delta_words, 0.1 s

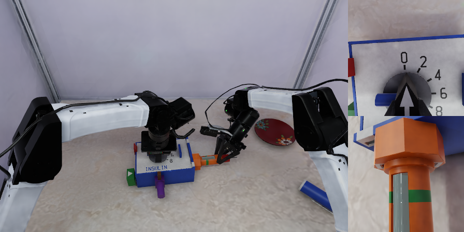R 150 607 500, -55 71 -45, -9 48 87, 32. L -53 560 495, -8 92 37, 99 5 9, 20. Camera 665, 0 64 77, 100 0 0

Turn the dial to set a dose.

R left 5 up 2 near 2 tipnear 10 cw 1 tipleft 2 close 32 L right 0 close 4
